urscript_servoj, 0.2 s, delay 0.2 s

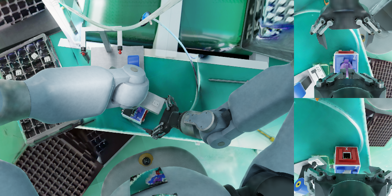R joints -144 -41 54 135 -101 -8 -37, 282 -69 84, 42 50 -75, -73 68 4, 103. L joints 130 83 -82 -108 -44 35 41, 317 -31 116, -1 0 -100, -71 70 0, 6. Camera 154 -17 1129, 17 -6 -98, -33 -94 0
servoj([-2.5130, -0.7143, 0.9423, 2.3527, -1.7613, -0.1468, -0.6421]) # right
rq_move(2) # right
servoj([2.2696, 1.4449, -1.4374, -1.8933, -0.7654, 0.6148, 0.7080]) # left
rq_move(239) # left

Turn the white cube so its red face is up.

servoj([-2.6197, -0.7231, 0.9305, 2.3287, -1.8854, -0.2237, -0.7450]) # right
rq_move(0) # right
servoj([2.2601, 1.4532, -1.4284, -1.8931, -0.7754, 0.6090, 0.6994]) # left
rq_move(255) # left
